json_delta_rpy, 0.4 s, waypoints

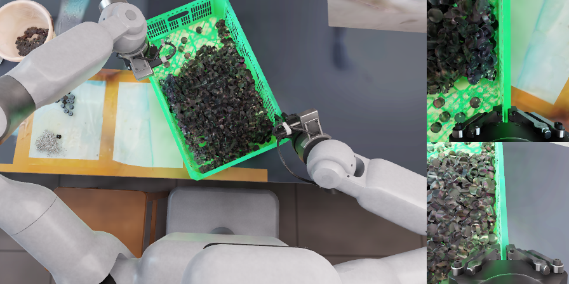R 406 -135 87, 54 26 -80, 43 -90 0, 6. L 528 232 86, 10 4 -99, -43 90 -1, 6. Camera 158 8 1032, 17 3 -99, 5 -100 -2

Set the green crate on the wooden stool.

{"right": {"position": {"x": 0.9, "y": 2.2, "z": 20.2}, "rotation": {"roll": -0.2, "pitch": 0.5, "yaw": 0.8}, "grip": 0.00}, "left": {"position": {"x": -8.1, "y": 6.7, "z": 20.8}, "rotation": {"roll": 0.2, "pitch": 0.0, "yaw": 0.9}, "grip": 0.00}}
